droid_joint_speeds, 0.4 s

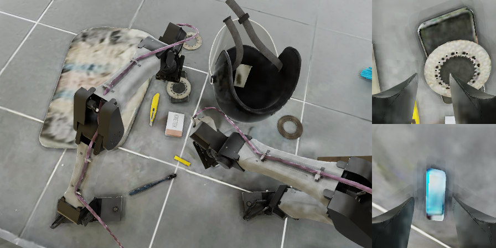R joints 52 89 44 -31 6 26, 163 -107 16, 23 12 -97, 42 -91 -2, 50. L joints -31 143 129 -54 -5 -16, 467 36 44, 36 -11 -93, -24 -97 2, 42. Camera 66 3 728, 30 -3 -95, -3 -100 2

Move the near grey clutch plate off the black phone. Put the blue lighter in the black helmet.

[0.01, 0.00, 0.00, 0.00, 0.00, 0.01, 0.43, 0.00, 0.01, 0.02, -0.02, 0.01, 0.00, 0.51]
